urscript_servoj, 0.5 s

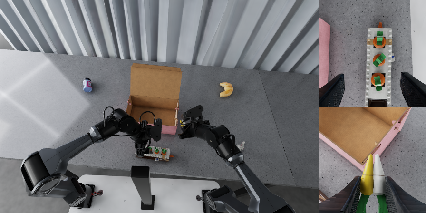R joints 24 66 -50 7 44 -12, 267 -157 136, 53 35 -78, 52 -85 -3, 29. L joints -47 89 -74 -19 63 51, 186 -3 126, 5 -41 -91, -100 5 -8, 69. Camera -100 -31 834, 56 -1 -83, 3 -100 3
servoj([0.4160, 1.1465, -0.8801, 0.1233, 0.7604, -0.2091]) # right
rq_move(181) # right
servoj([-0.8270, 1.5496, -1.2906, -0.3357, 1.1077, 0.8886]) # left
rq_move(79) # left

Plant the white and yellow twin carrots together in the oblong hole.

servoj([0.4234, 1.1385, -0.8870, 0.0904, 0.7154, -0.1892]) # right
rq_move(197) # right
servoj([-0.8271, 1.6149, -1.2971, -0.3576, 1.1536, 0.9266]) # left
rq_move(77) # left
